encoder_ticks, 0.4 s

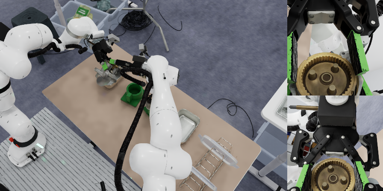R joints 9 35 34 -82 72 118 -51, 526 187 312, -30 94 -13, 56 6 -83, 62. L joints 2 12 3 -107 -68 73 67, 484 181 287, -41 -89 -20, -53 4 85, 80. Camera -37 -475 1303, 42 35 -83, 64 -77 0
2146,2442,2437,1114,2864,3391,1473,62,2067,2181,2079,826,1279,2883,2815,80

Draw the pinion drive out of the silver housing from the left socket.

2167,2382,2436,1067,2838,3485,1297,22,2067,2118,2081,763,1315,2971,3062,40
